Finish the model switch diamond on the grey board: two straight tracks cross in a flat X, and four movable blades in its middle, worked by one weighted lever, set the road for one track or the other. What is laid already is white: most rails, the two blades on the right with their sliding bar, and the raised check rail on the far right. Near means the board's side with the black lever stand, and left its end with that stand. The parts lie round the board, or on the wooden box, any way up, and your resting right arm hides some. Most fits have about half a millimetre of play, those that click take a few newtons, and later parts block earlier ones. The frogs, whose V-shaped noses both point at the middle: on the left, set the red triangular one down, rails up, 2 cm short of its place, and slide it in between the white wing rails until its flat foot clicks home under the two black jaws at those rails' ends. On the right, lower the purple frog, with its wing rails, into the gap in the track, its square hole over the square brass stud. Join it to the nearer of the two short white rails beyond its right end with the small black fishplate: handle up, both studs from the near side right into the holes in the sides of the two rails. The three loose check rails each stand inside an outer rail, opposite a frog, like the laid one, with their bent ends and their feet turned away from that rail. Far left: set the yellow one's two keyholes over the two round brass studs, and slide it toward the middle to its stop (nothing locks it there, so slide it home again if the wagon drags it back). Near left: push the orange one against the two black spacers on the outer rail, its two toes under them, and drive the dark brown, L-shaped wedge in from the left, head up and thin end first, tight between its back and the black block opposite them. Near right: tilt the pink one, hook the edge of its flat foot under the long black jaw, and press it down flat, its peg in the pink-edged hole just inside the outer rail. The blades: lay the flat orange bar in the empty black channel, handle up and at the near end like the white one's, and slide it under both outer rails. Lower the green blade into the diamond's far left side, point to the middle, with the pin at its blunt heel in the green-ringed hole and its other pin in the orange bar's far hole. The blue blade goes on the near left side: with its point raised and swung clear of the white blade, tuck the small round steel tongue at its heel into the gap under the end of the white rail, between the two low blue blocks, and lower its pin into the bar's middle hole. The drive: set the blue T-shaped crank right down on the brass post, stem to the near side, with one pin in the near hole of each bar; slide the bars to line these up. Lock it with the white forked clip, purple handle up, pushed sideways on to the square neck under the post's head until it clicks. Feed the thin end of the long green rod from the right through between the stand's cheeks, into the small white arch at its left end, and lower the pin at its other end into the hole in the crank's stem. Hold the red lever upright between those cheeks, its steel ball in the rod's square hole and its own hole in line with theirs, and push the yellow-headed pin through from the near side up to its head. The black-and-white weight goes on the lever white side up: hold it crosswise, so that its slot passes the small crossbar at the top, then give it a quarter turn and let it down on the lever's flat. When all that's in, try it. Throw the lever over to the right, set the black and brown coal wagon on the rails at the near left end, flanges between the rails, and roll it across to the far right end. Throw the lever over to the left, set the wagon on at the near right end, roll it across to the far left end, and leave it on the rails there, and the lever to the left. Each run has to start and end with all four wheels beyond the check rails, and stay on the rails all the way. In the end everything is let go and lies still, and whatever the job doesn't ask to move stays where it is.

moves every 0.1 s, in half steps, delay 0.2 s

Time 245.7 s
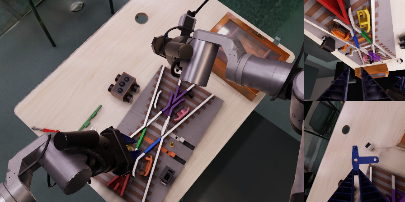C571 R503725369470576557589545487012e574641295 L488721291550583525461496592028e410651222

R443462462519466507490 L460456486518522484507
R443464462519466507490 L461458484520522484505
R443466456519466509490 L459466484523522483507
R447464456521468507490 L458468486523520483505
R448470453523470507490 L456474485522518485506
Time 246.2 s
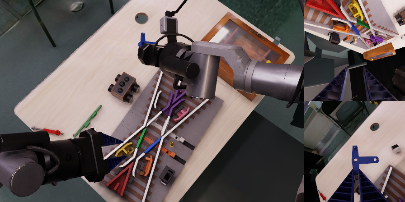C571 R489714361448563558584548524012e579640293 L479709287568569526482481597037e402653211

R448470451522470509490 L458474488524518485500
R453476446522472509490 L460478486525518483505
R453474446525472508490 L462480489526516484500
R456478442525472508490e514534483 L465484490526514484500
R458478443526472510490 L470486489526514484500
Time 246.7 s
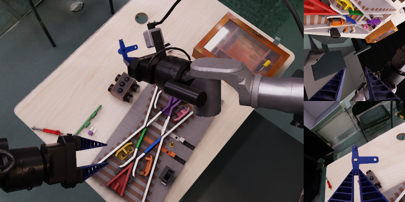C571 R477707349430546554571543555012e584645290 L469702283581552526496460592045e401659202

R465484440525474508490 L474490490526514484500
R469486441527476508490 L477490493528512484500
R473482442529478509490 L482492496528510484500
R479488442527478508490 L485494494528510484500
R481486442529478507490 L495498497528508484500
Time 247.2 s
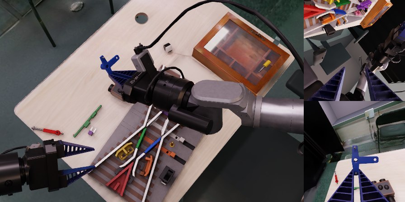C571 R469702335416528546553529580012e588657283 L464698281591533526500437578045e404665201

R485488443532480505490 L502500500528506484500
R489490444532482505490 L502502500514504491500
R493492445532482505490
R496488446532482505490
R500484447532484505490
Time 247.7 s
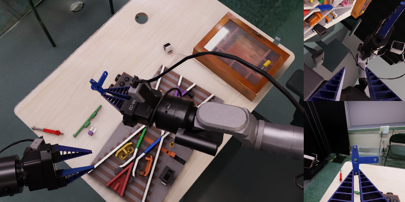C571 R465699321407512534535503594012e591669271 L463698280595519526498424565045e408670203

R504482448532484504490
R506482448533484502490
R510484451534486502490
R512486451534486502490
R515494454533486500490
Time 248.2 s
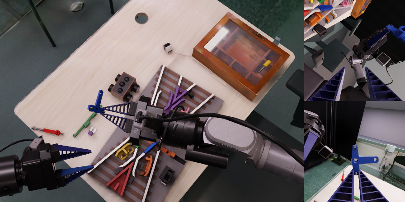C571 R466695307402501522520473594012e593677259 L463698280595519526498424565045e408670203

R516496457533486498490
R520502458533488498490
R522506460535488498490
R523512464532488495490
R523514473528490494490e514494485
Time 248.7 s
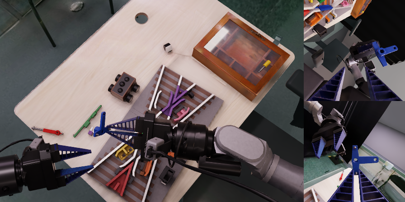C571 R471696295400499508508443582012e595680249 L463698280595519526498424565045e408670203

R517512479521492497490
R510510482513494497490
R506510485509496498490
R504508484509496498490
R503508488506498499490
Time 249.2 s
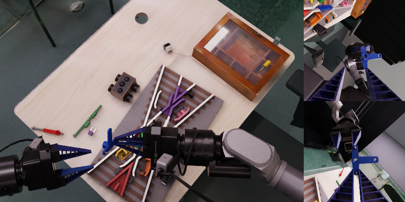C571 R475699289400502501500429570012e597680245 L463698280595519526498424565045e408670203

R503506488506498499490
R503506488506498499490
R503506488506498499490
R502504492
hold
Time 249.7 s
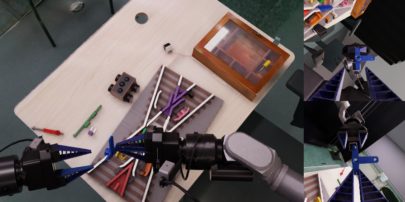C571 R475702286400503500497424565012e597680243 L463698280595519526498424565045e408670203

hold
hold
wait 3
L508500502500500500483
L516502504500500500483
L521504507502500500490
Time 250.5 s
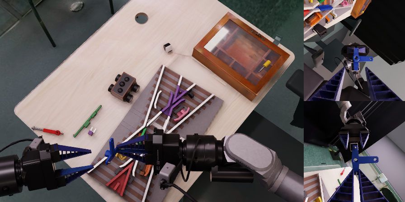C571 R476702286400503499497424565012e597681242 L463698280595519526498424565039e409670204

L516504504
L516504504
L518506504
L519506505
L514504501
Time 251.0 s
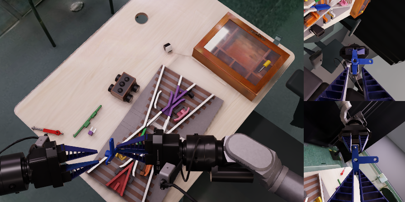C571 R476702286400503499497424565012e597681242 L468698282595519526498424565029e410671204

L516504502
L516506504
L516506502
L514506503
L516506504
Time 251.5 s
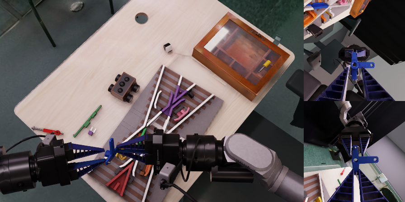C571 R476702286400503499497424565012e597681242 L471699283595519526498424565029e411672205

L516506504
L512504501
L506504499500500500470
L502504499500500500470
L502502500500500498484
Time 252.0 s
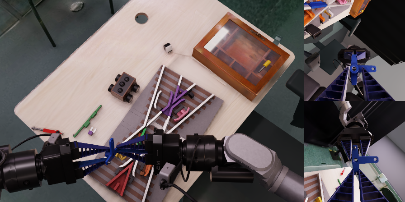C571 R476702286400503500498424565012e597681242 L474699283595519526498424565017e412673205

L500502500500500500484
L500502500500500500484
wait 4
R499500498502500500514
R499500498500500500509
R500500500500500500506
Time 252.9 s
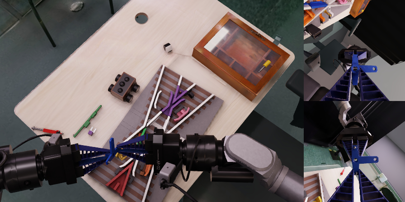C571 R476702286400503500498424565013e597681242 L474700283595518526497424564017e412673205

hold
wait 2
R520500501
R541498501
R559498502
R569498502
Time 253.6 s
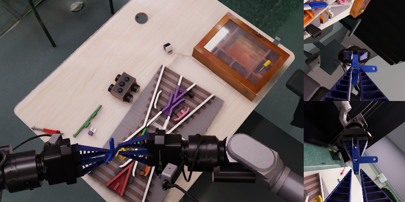C571 R479702286400503499497424565020e599679241 L474700283595518526497424564017e412673205

R553500502
R547492519503498486500
R552480533509496478500e552428547
R552478549515494473500 L508492502510500509490
R546488550513490470500 L517486506521500517490
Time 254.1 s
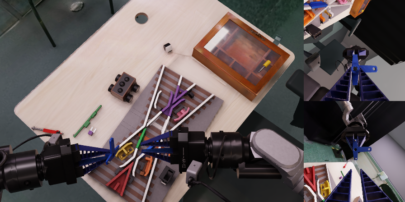C571 R494700289401511498490422562020e607671241 L474700283595518526497424564017e412673205

R525490535510494482500 L512488503516500512490
R524496537509494481500 L509490504516502512490
R534504547508492475500 L509494506520502519490
R532500549511494480500 L511490507519502517490
R530506546509492481500 L513492505519502517490
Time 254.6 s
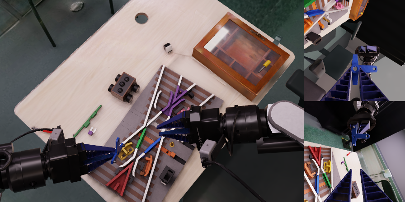C571 R504699300406533493468422555020e613655254 L477698285592527529509415552017e410672203

R535514552507490479500 L515496508520502519490
R532512557509492480500 L515494506519502517490
R531524551507490479500e483470547 L517496506519504517490
R533530553507488479500e476476550 L519498507520504519490
R533530553507490481500 L517496506519504517490
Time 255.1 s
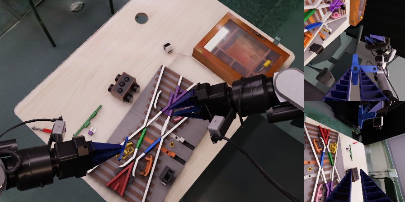C571 R512703312414550488450426545020e610647265 L481697287588536532523410537017e408670202

R530536548507490481500 L517498506517504516490
R526544545507490479500 L519500509518504519490
R524548545505490481500 L520498509518504519490
R521552540504488482500 L521502507518506519490
R518558535504488482500 L521504507516506518490
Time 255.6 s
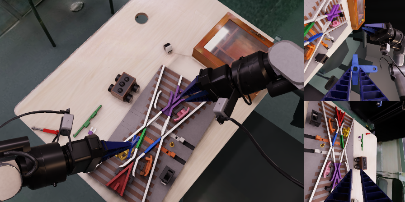C571 R520713324427566484433435535020e603647275 L486697289582545536539411521017e407668204

R517562533504488482500 L520504509516506518490
R509536521502494490500 L515498506510504511490
R505538514501498494500e473506518 L516500504510504511490
R507556514501496494500e462514520 L519508509515506516490
R509572514500496492500 L525506508518508519490
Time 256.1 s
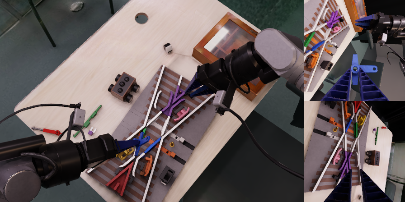C571 R524726331436575481423442527020e593652282 L490699291577551538552415509017e408666207

R506542510 L516502504510504511490
R501512504 L521506507513506515490
L528516513521508525490
L538518511524512528490
L537524511522514528490
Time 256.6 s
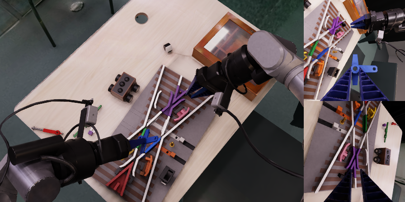C571 R526735333440577480421445526020e587654285 L495702293569558542567426494017e410665212

L537528511520514527490
L534532512520512529490
L533538510520514529490
L533540508519516531490
L529548509517514531490
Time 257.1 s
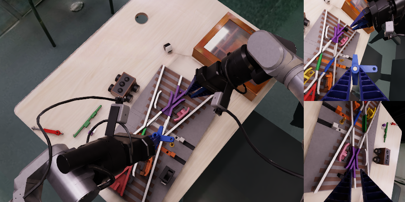C571 R526735333439577480421445526020e587654285 L504710297558567547581449472017e416664220

L528550511517514531490
L522560509517514533490
L523562507515514532490
L519568507513514532490
L515564508513514530490
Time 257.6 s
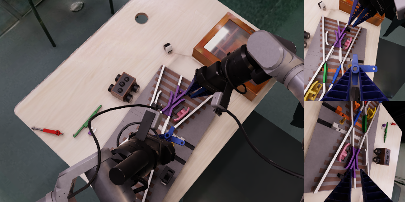C571 R526735333439577480421445526020e587654285 L511723299544573552587479455017e426665227

L505546503508510520490
L503538503504504509490
Re497490505 L503534507503502505490
Re497490505 L504536499
R505500503 L501528502501500502490
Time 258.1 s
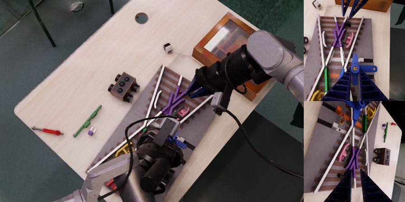C571 R525735332439577479421444526020e587654285 L514736301537576554585496447017e435667230

L502524500501500502490
L504518501
L502516500500502502490e507494506
L501514502e506494508
L501512502
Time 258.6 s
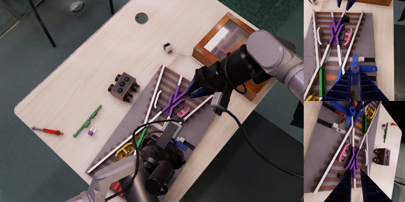C571 R526735333440577480421445526020e587653285 L515741301536576554585498447017e437669230

L501514502501500502490
L500510500
L500504500
hold
hold
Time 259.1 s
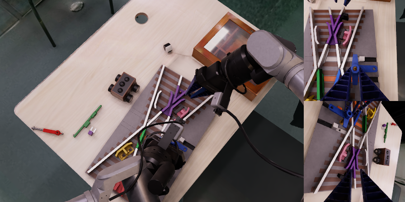C571 R526735333439577480421445526020e587653285 L515744301535576554584500446017e439669230

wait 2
L500504500500500500508
L500506500
L500508498
L500508498
L500510500498502500500
L500510500
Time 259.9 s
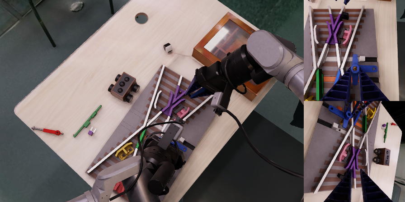C571 R526735333439577480421445526020e587653285 L515745301535576554584500446017e439669230

L498508501
L500508500
L500510498
L500510498e503494507
L500512498e503492507
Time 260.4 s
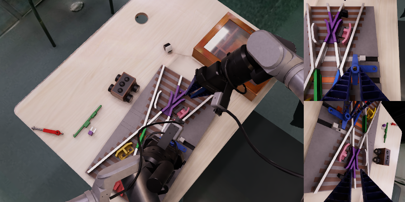C571 R526735333439577480421445526020e587653285 L515747301536577553584499446017e439670230

L500510500
L500512500
L500512500
L500510500
L500510500
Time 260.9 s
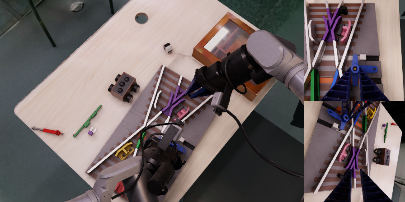C571 R526735333439577480421445526020e587653285 L515750301535577553584499446017e440669231

L500510500
L500508500
L500508500
L500508500
L500506500
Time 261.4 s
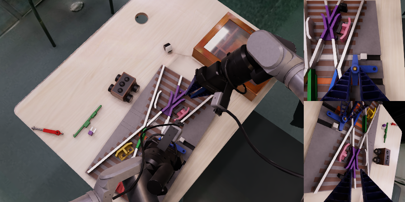C571 R526735333439577480421445526020e587653285 L515752301535577553584499446017e441670230

L500506500
L500506500
L500506500
L500506500
L500506500
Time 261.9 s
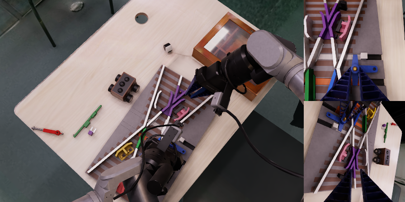C571 R526735333439577480421445526020e587653285 L515753301536577553584499446017e442671230

L500504498e501494504
Le501494506
L500500500
hold
hold
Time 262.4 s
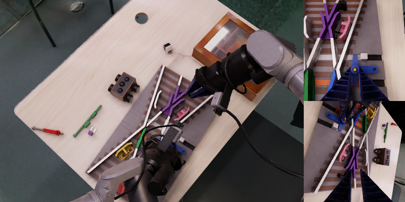C571 R526735333439577480421445526020e587653285 L515754301536577553584499445017e442670231

hold
L500500500500500500515
L500500500500500500515
L500500500500500500510
hold
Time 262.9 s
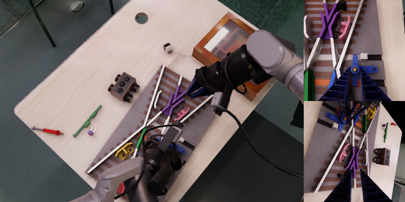C571 R526735333439577480421445526020e587653285 L515754301536577553584499445030e442670231

hold
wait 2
L494486490
L486472480
L468458480
L457452484500498500500
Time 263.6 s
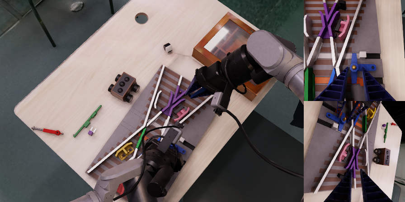C571 R526735333439577480421445526020e587653285 L513750298535577553584499445031e437668230

L442460494500494500500
L438470502500492500500
L435478505500492502500
L437484508500494500508
L430488510500494500508
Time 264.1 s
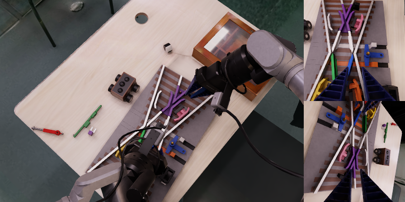C571 R526735333439577480421445526020e587653285 L500743297533578554586499449031e426664228

L430490510501494502505e459468490
L434490511501496502505e463468491
L430496508500496502505
L430500508
L432502510500496500500
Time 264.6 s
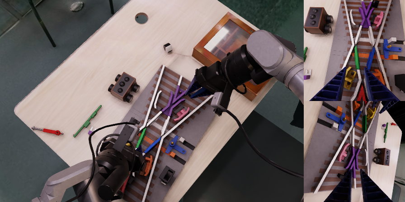C571 R526735333439577480421445526020e587653285 L482741299529578556589500454042e416657224

L427504513500494500500
L427506512501494502500
L429510512501494502500
L432514510500494502500
L432514509500494502500
